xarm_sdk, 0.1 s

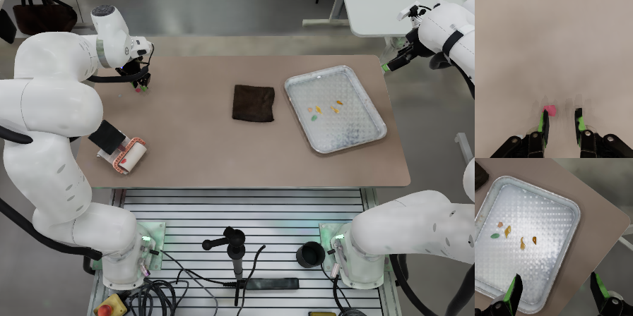R 514 -486 233, 32 29 -90, 67 -74 0, 87. L 583 402 31, -1 0 -100, -37 -93 0, 36. Camera -164 10 971, 42 1 -91, 0 -100 -1
right.set_servo_cartesian([513.7, -486.5, 232.9, -179.7, -25.8, 42.0])
right.set_gripper_position(849)
left.set_servo_cartesian([582.9, 402.2, 30.8, 179.8, 0.3, -21.5])
left.set_gripper_position(353)

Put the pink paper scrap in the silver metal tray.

right.set_servo_cartesian([513.7, -486.6, 232.8, -179.7, -25.8, 42.0])
right.set_gripper_position(850)
left.set_servo_cartesian([586.0, 409.2, 24.6, 179.6, 0.0, -21.4])
